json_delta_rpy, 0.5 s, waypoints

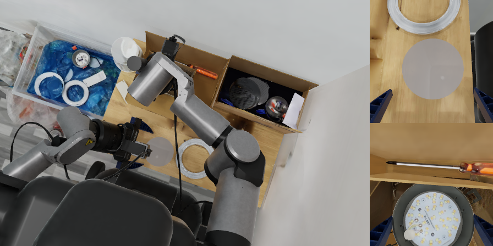R 408 43 89, 24 2 -97, 3 -100 -1, 98. L 177 37 40, 2 -59 -81, -100 -4 0, 102. Camera 215 -76 1199, 7 1 -100, 33 -94 1

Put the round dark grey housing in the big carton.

{"right": {"position": {"x": -0.6, "y": -0.5, "z": -1.3}, "rotation": {"roll": 0.0, "pitch": 0.1, "yaw": -0.1}, "grip": 1.00}, "left": {"position": {"x": 0.0, "y": 0.1, "z": 0.0}, "rotation": {"roll": 0.1, "pitch": 0.0, "yaw": 0.0}, "grip": 1.00}}
